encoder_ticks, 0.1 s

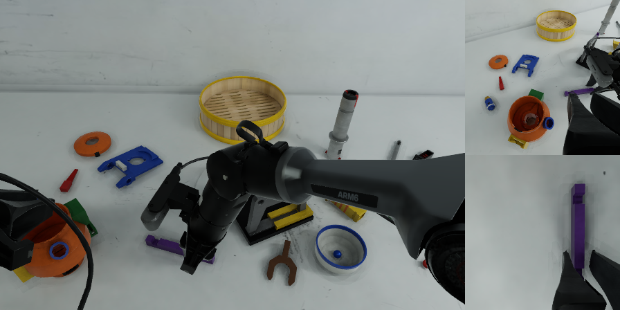R joints 44 125 -92 12 44 -34, 320 75 27, 9 31 -95, 95 -30 -1, 28. L joints 11 45 -32 -50 40 64, 251 235 222, 76 -34 -55, -43 -90 -3, 21. Camera 14 19 515, 74 -1 -67, 0 -100 1
2550,3475,1002,2182,2551,1666,28,2177,2565,1686,1482,2500,2780,21

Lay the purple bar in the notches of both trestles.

2553,3483,1003,2183,2525,1665,28,2177,2565,1686,1482,2500,2780,20
